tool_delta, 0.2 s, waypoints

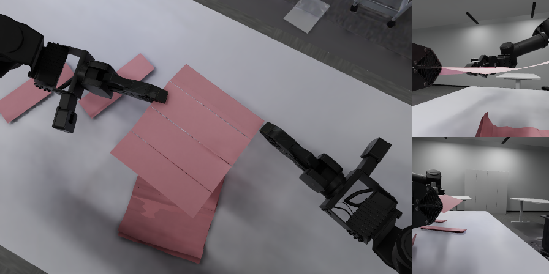R 129 592 119, -71 14 69, 12 99 -8, 0. L -93 579 188, 96 0 -27, 0 100 0, 1. Camera 748, 0 98 17, 100 0 0

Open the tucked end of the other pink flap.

R499504505500499500500 L500500500500500500499
